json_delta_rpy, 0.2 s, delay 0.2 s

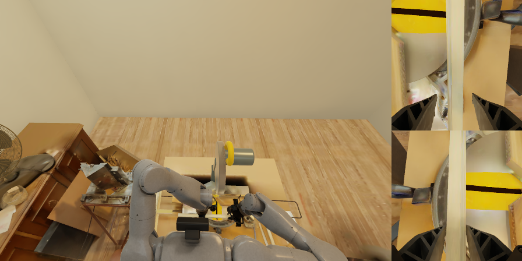R 214 -189 144, 0 43 -90, 100 0 0, 18. L 215 -26 169, 0 0 -100, -100 0 0, 35. Camera -80 -26 1239, 66 4 -75, 3 -100 -2

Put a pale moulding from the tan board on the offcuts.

{"right": {"grip": 0.00}, "left": {"position": {"x": -0.2, "y": 0.3, "z": -3.6}, "grip": 0.46}}
